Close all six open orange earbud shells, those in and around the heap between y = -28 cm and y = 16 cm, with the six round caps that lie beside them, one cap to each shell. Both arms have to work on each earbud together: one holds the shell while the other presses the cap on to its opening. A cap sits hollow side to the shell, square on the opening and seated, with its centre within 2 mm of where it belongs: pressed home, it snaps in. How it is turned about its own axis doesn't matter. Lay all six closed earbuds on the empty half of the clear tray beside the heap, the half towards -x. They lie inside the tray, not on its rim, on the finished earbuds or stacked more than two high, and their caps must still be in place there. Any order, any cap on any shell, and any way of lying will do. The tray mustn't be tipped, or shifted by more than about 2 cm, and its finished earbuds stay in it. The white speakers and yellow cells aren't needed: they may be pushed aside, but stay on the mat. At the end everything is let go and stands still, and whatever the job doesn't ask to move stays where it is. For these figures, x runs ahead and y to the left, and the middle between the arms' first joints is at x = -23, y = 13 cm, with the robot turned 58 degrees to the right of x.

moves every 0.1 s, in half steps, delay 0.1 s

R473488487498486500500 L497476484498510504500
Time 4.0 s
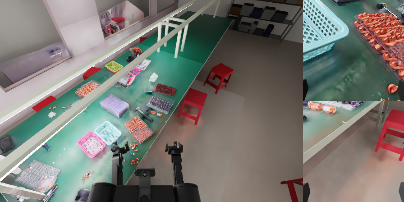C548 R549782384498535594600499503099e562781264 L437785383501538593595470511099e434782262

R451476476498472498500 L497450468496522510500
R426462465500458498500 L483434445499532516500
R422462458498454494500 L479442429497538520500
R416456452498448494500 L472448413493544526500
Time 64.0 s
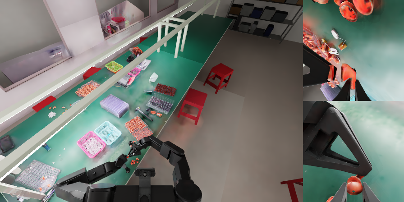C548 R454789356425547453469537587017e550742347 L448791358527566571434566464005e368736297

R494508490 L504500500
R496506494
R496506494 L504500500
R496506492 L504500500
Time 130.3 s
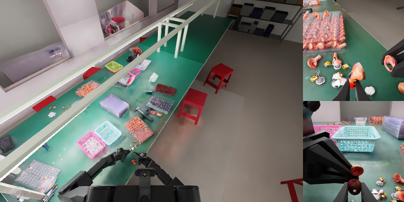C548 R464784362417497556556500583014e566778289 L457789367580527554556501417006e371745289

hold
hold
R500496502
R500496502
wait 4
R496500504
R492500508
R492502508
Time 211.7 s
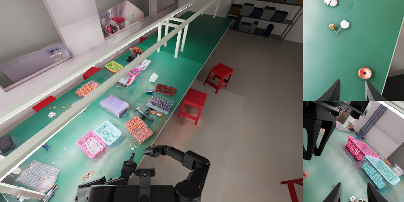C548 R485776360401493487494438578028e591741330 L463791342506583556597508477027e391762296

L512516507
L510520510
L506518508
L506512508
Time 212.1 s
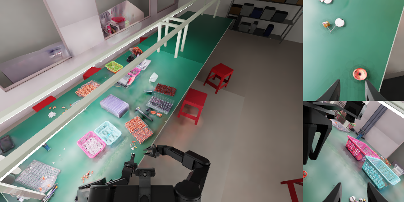C548 R485776360401493487494438578028e591741330 L464793342508582556597506478027e392763294

L508506504
L508502504
L508500504
L506500504
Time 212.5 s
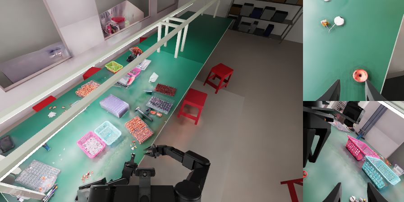C548 R485776360401493487494438578028e591742330 L464795343508582556597506478027e392764294

L506500504
L506500502
L506498504
L502498502
hold
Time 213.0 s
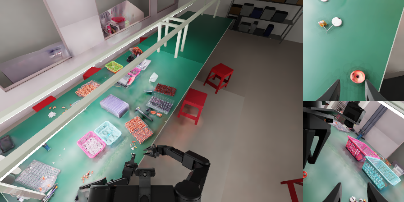C548 R485776360401493486494438578028e591742330 L465795343508582556597505478027e393764294

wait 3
L504502502
L508506506498504500500
L512508507
L509506512502504500500
L507504518
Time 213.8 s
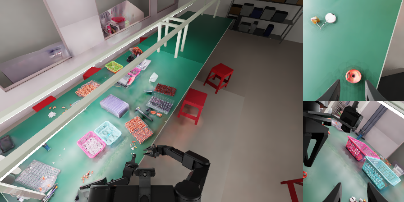C548 R485776360401493486494438578028e591742330 L466797342510584554597504475027e393764294

L501506518
L499504520
L499504514
L500504510
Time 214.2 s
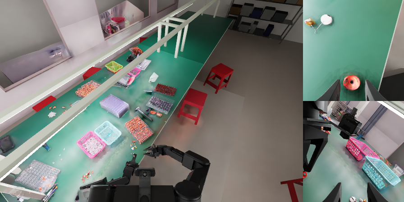C548 R485776360401493486494438578028e591742330 L467799344510584554597504474027e393764294

L500502508
L500500504
L500498504
L502498504
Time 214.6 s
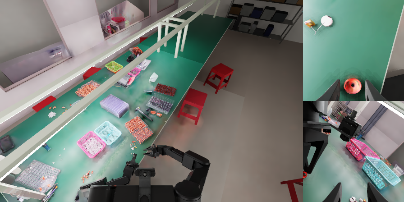C548 R485776360401493486494438578028e591742330 L467799344510583554597505475027e393764295

L502498504
L502498504
L502498504
L500498504
L500498504
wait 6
L500500500500500502495
L500500500500500502495
L502500500500500500494
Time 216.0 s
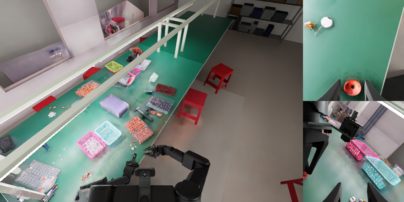C548 R485776360401493486494438578028e591742330 L467799345510583554597505475024e394764295

L500500498500500500494
L502500498500500500494
L500500498500500500494
L500500498500500500494
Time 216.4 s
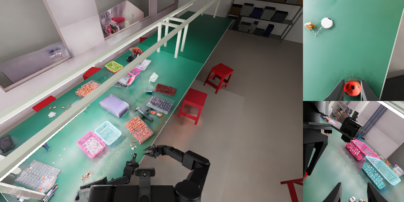C548 R485776360401493486494438578028e591742330 L467799345510583554597505475017e394764295

L500500498500500500495
L500500500500500500507
L500482494
L500466490
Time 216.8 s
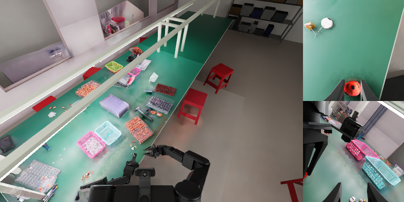C548 R485776360401493486494438578028e591742330 L466799345509584554597505475017e394764295

R488498503490506500500 L500454500501502484500
R476496505478510503500 L497452512501502470500
R464490504468514509500 L475458525500500460500
R458492508468514507500 L465466534500498452500
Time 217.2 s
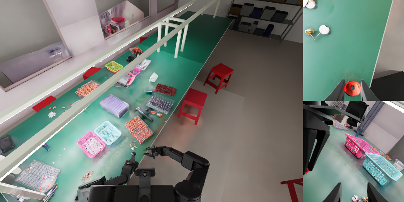C548 R483777360401493491496443582028e590743330 L469793345519583553596495474017e392763295

R460496508468514507500 L458472534500496448500
R462502512466516508500 L460476534495496442500
R466512512468516507500 L450478544497494444500
R469520513470516505500 L444490551496492446500
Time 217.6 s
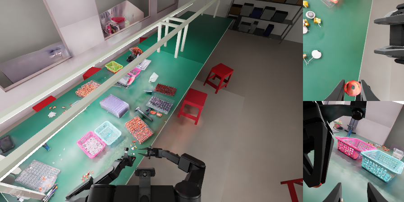C548 R473777361401488504508466594028e584749328 L467783353559562551580449470017e379755283

R475514515480512503500 L444500547492492448500
R479506515490508502500 L446504545492494448500
R483500517494506502500 L454506536492494456500
R487500515496504502500 L457514532490492464500e517520481
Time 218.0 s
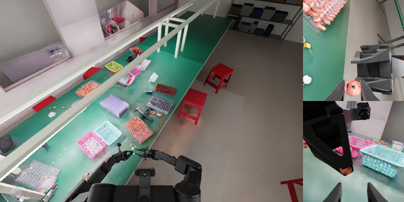C548 R467779362401487511514477596028e580754327 L461777361580534550553420471017e376754276

R488500511 L481508519491496468500e523526487
R491500512 L491512514493496476500
R493498512 L496512504495498488500
R493498512 L500512502496496496500
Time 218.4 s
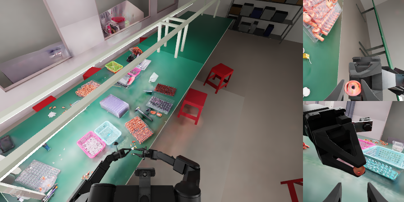C548 R464779362402487512514478596028e577755327 L459777365584520550537411473017e380757275

R499498512 L502504498
R503498512 L502502496
R505500512 L500502496
R505500512 L500502496
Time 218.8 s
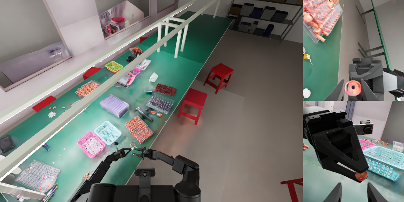C548 R463779362402487512514478596028e576755328 L459777366584519551536410474017e380758275

R505498512 L500502496
R504498510 L500502496
R502498508 L500504496
R502498506 L498504496
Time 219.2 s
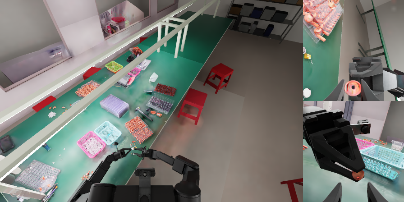C548 R464779363402486513515479597028e576755328 L459778366584519551536410474017e380758275

hold
hold
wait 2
R494502500490496500500
R490506500480494501500
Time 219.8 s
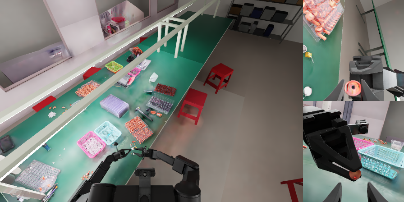C548 R464779364402487513516479597028e576755328 L459778365584519551536410475017e380758274

R484508505480494501500
R482504509480492501500
R482498511490496498500
R483498513
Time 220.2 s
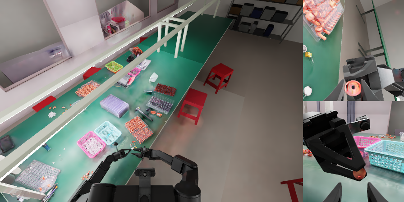C548 R461780363401487510511497599028e573755329 L459778365584519551536410475017e380758274

R482496505
R480496505
R484494505
R492496504
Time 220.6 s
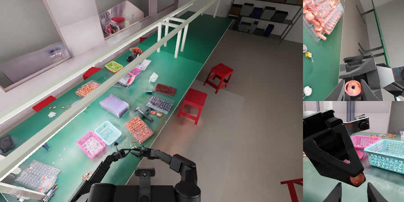C548 R459780364401488511511497599028e571755330 L459778365584519551536410475017e380758274

R496496504
R498498504
R498498504
R498498504
R496498502
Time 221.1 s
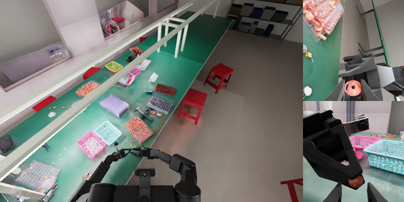C548 R458780364401488511511497599028e570755330 L459778365584519551536410475017e380758274

hold
hold
hold
hold
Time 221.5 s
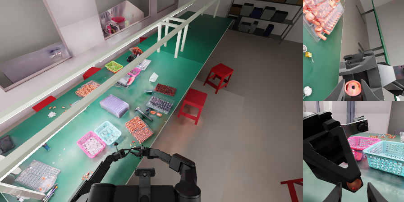C548 R458780365401488510511496599028e570755331 L459778365584519551536410475017e380758274

hold
R500500500500500500495
R500500500500500500495
R500500500500500500494
R500500500500500500494
R500500500500500500494
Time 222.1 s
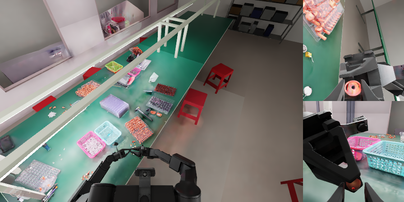C548 R458780365401488511511496599020e570755331 L459778365584519551536410475017e380758274

R500500500500500500494
R502500500500500500494
R502500500500500500495
R502500500500500500495
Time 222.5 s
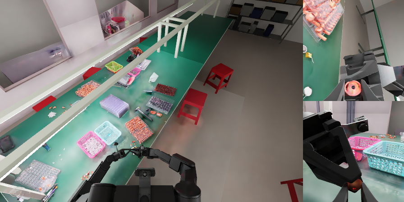C548 R458779365401487510511496599014e570755331 L459778365584519551536410475017e380758274

R502500500502500500495
R502500500500500500507
hold
hold
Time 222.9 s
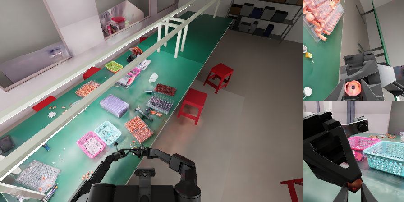C548 R458779365401487510511496599013e570755331 L459778365584519551536410475017e380758274

hold
L502500500500500500514
L502500500500500500510
L500500500500502500505
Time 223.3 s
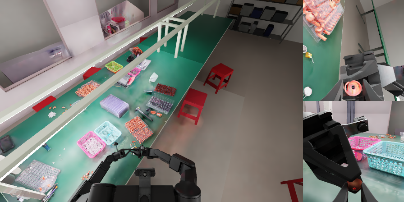C548 R458779365401487510511496599013e570755331 L459778365584519551536410475024e380758274

hold
hold
hold
L482496499
L466492494
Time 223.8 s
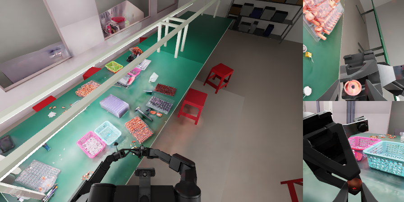C548 R458779365401487510511496599013e570755331 L459778365584518550535410475027e380757274

R508502496 L460502502503502514500
R514504491 L462512512507506528500
R519506487 L483512527514512537500
R525510485 L494508542516516541500
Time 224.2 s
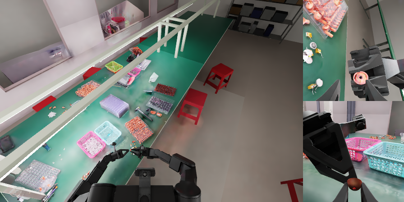C548 R458779365401487510511496599013e570755331 L454778364584524548540413473027e377754274

R520510489 L504508550520520547500
R512510489 L502516550520520553500
R506508490 L502516550518520553500
R505510488 L502514550521522555500
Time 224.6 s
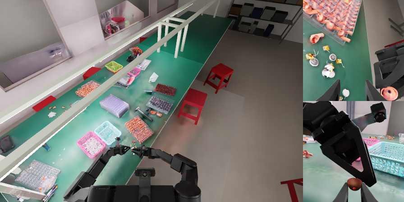C548 R460778365401487510511495599013e573754330 L455783372577549541564438454027e376751287

R506510490 L502514552521522555500
R506510490 L506514554520520553500e521492571
R506510492 L508514550518520547500e525496565
R504506496 L520510543516518539500
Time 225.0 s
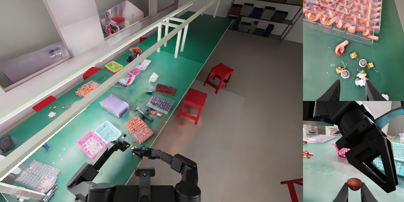C548 R461779364401487511511496599013e573755330 L453787381558571539574474438027e378748300

L514510539516516537500
L510508536512514534500
L513512529507508520500
L517516523504504506500
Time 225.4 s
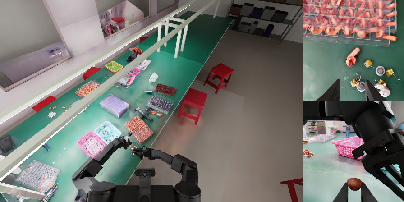C548 R461780363401487511511496599013e573755329 L455790387544581540570497429027e382747309

L513520517
L509516516
L509508516
L509504516
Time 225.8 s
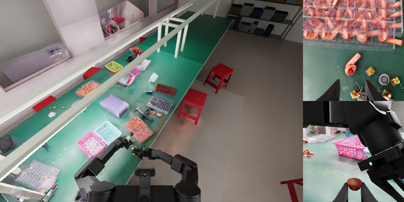C548 R461780363401487511511496599013e573755329 L457794389543581540570498428027e384748312

L507500514
L505496512
L505492512
L505492512
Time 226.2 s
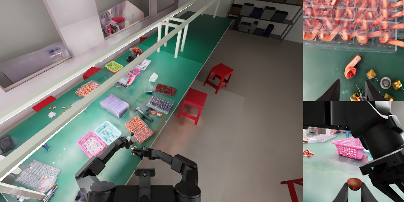C548 R461780363401487511511496599013e573755329 L458795390543581540570498429027e385749312

L504492510
L504494510
L504494508
L502498504
hold
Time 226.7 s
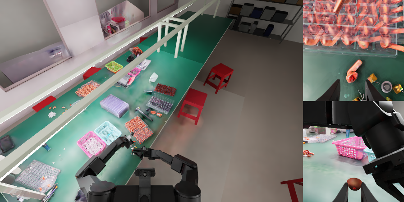C548 R461780363401487511511496599013e573755329 L458794391543581541570499428027e386749313

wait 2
L504508506
L507514512
L506512510
L504510508
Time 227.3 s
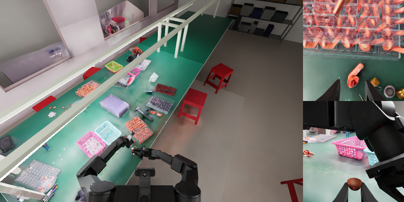C548 R461780363401487511511496599013e573755329 L459796392543581541569500428027e387749314

L502510506
L506512506
L506514502
L502514500
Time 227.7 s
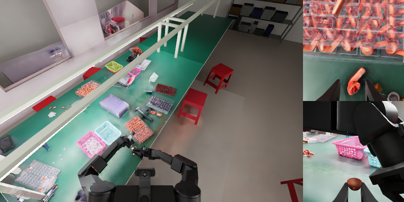C548 R461780363401487511511496599013e573755329 L460798393543581541569500428027e388750315

L500510498
L498508498
L500506496
L500504496
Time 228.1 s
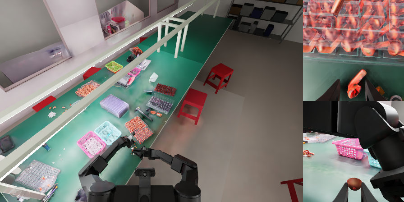C548 R461780363401487511511496599013e573755329 L460799393542581541570500428027e389750315

L502504496
L502504496
L502504496
L502504496
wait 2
L500500498498502500495
L500500498498502500495
L500500500500500500494
L498502500500498500494
L498500500498500500494
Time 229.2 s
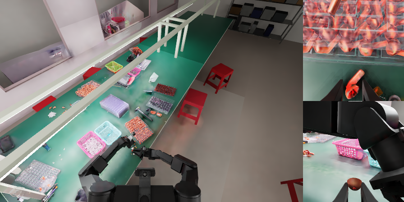C548 R461780363401487511511496599013e573755329 L461799393543581541569500428019e389750315

L500500500500500500494
L498500502500500500494
L500500500500500500495
L498500502500500500495
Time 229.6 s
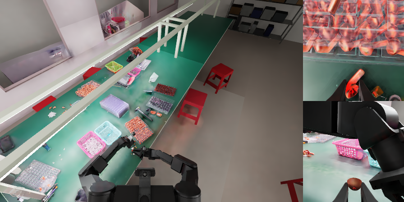C548 R461780363401487511511496599013e573755329 L460800393543581540569500428013e389750315

L500500500500500500495
L494484498500500500507
L494466492
L490458490500514500500
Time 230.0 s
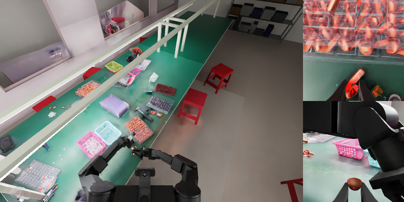C548 R461780363401487511511496599013e573755329 L461799392542582539569499427013e388749315

L486454491504526500500
L474462497506536502500
L476472495504546500500
L472488493500552504500
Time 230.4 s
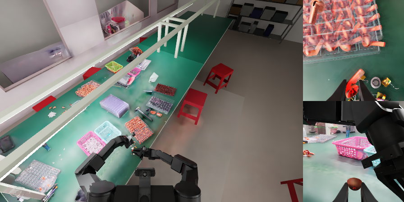C548 R461780363401487511511496599013e573755329 L461793389551580531553499415013e385745316

L466492494500556504500
L464490498502556504500
L462496500502554506500
L472496497500554504500
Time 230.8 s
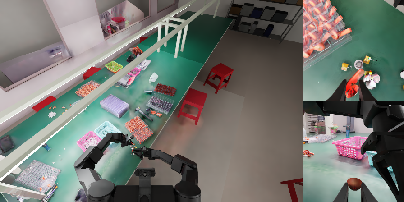C548 R461780363401487511511496599013e573755329 L458791383560580503505500400013e385735326

L486494497500558502500
L496488494500560498500
L504480498502556494500
L500474492504562496500e528370579
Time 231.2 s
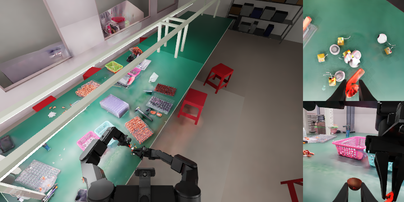C548 R461780363401487511511496599013e573755329 L454793379556579477463499407013e392729336

L481488479506572508500e537370574
L465502474502570510500
L474510467498568508500
L493508470500564504500
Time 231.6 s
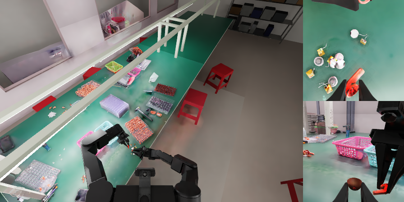C548 R461780363401487511511496599013e573755329 L450791376541580456425501434013e399709348

L499502476502560502500
L493498480500552502500
L491500484500544502500
L500510492502526502500
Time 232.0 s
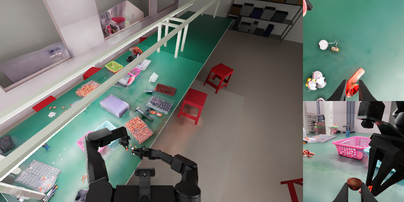C548 R461780363401487511511496599013e573755329 L448793372522580444407501464013e406704353

L504520496500510500500
L502522498
L498526496e514510503
L496528490e512512503
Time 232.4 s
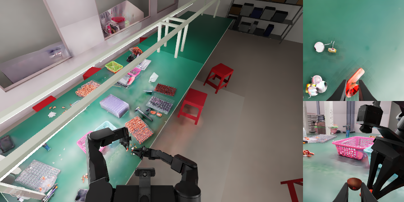C548 R461780363401487511511496599013e573755329 L449796372515581444403501476013e409704354

L500522490
L504514494
L502510492
L502508492
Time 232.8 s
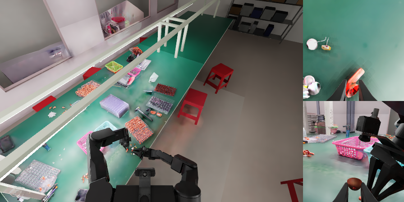C548 R461780363401487511511496599013e573755329 L448798372514581444403500476013e410705355

L502506492
L502506492
L502506492
L502506492
L502504494
L502502498
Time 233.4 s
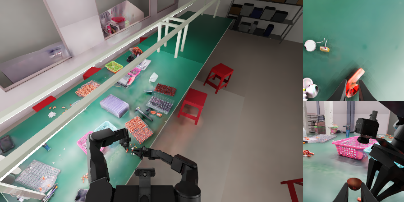C548 R461780363401487511511496599013e573755329 L448799372514581443403500476013e410705355

hold
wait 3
L500500498500500500515
L500500498500500500515
L500500498500500500510
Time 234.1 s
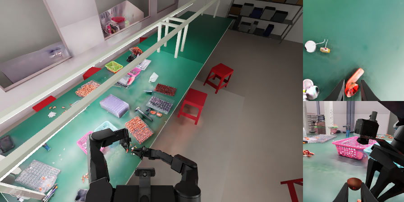C548 R461780363401487511511496599013e573755329 L448799372514581443403500476022e410706355

hold
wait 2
L498480504
L498458508
R506500496 L498452510502488502500
